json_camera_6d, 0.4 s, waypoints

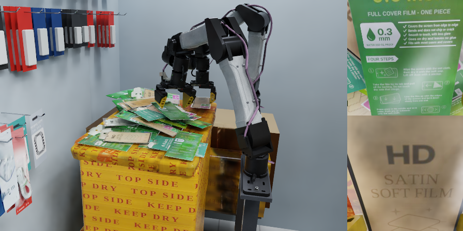R 123 -63 1401, -1 96 28, 99 4 -12, 72. L -1 -40 1212, -18 90 39, 87 -4 49, 94. Camera 513, 0 -92 -39
{"right": {"position": [0.123, -0.063, 1.401], "rotation": [0.129, -0.276, 0.952, 0.992, 0.043, -0.122], "gripper": 0.072}, "left": {"position": [-0.001, -0.040, 1.212], "rotation": [-0.457, -0.427, 0.780, 0.872, -0.040, 0.488], "gripper": 0.094}}

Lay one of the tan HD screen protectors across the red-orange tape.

{"right": {"position": [0.118, -0.050, 1.409], "rotation": [0.128, -0.280, 0.951, 0.991, 0.062, -0.115], "gripper": 0.067}, "left": {"position": [-0.006, -0.045, 1.216], "rotation": [-0.453, -0.442, 0.774, 0.869, -0.024, 0.494], "gripper": 0.094}}
